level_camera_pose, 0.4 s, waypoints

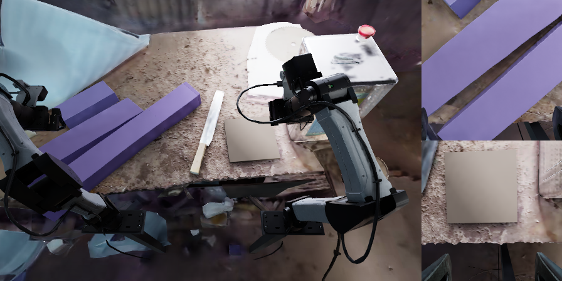R 209 592 415, -5 92 39, 100 2 9, 65. L -510 619 407, -5 94 32, 100 4 5, 98. Camera 885, 0 87 49, 100 1 0
R552648354495592539600502509065 L373655352495594532600504505098

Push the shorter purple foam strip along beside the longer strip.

R525668354502598521600501490065 L337672339501599516599501489098
